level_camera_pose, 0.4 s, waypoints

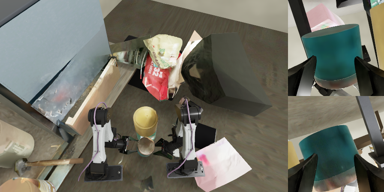R 61 1104 244, -68 71 -19, -9 -34 -94, 59. L -74 1102 268, 80 60 7, 11 -26 96, 62. Camera 1383, -1 86 52, 100 2 0
R515776311432571481491466406059 L482776317580560507511474596062

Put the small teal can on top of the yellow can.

R511756310419556481500467406058 L483757315588547504508476597061
